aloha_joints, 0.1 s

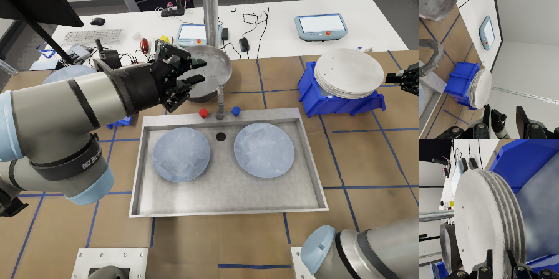R joints 38 -57 80 -86 -34 -32, 655 -635 201, 50 71 -50, -29 -41 -87, 17. L joints -94 -84 -123 0 46 -77, 504 22 426, 59 -74 -32, 31 -17 94, 31. Camera 227 -10 687, 41 4 -91, -2 -100 -6
[-1.641, -1.472, -2.140, -0.005, 0.802, -1.347, 0.35, 0.664, -0.996, 1.402, -1.509, -0.586, -0.557, 0.20]

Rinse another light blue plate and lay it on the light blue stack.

[-1.641, -1.472, -2.140, -0.005, 0.802, -1.347, 0.35, 0.650, -1.016, 1.367, -1.458, -0.609, -0.564, 0.35]
